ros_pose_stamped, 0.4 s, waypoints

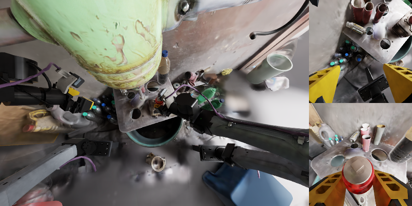R 253 -19 115, 50 73 -47, 82 -57 0, 46. L 224 327 211, 38 -23 -90, -49 -87 1, 93. Camera 64 -13 569, 37 4 -93, 4 -100 -3
right_pose: {position: {x: 0.2532, y: -0.0193, z: 0.1152}, orientation: {x: -0.760, y: -0.397, z: -0.455, w: 0.239}}
right_gripper: {position: 0.0458}
left_pose: {position: {x: 0.2240, y: 0.3265, z: 0.2105}, orientation: {x: 0.941, y: -0.248, z: 0.220, w: 0.063}}
left_gripper: {position: 0.0930}

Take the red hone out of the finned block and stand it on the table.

right_pose: {position: {x: 0.2561, y: -0.0146, z: 0.1582}, orientation: {x: -0.737, y: -0.386, z: -0.491, w: 0.257}}
right_gripper: {position: 0.0254}
left_pose: {position: {x: 0.2162, y: 0.3069, z: 0.2077}, orientation: {x: 0.923, y: -0.295, z: 0.236, w: 0.081}}
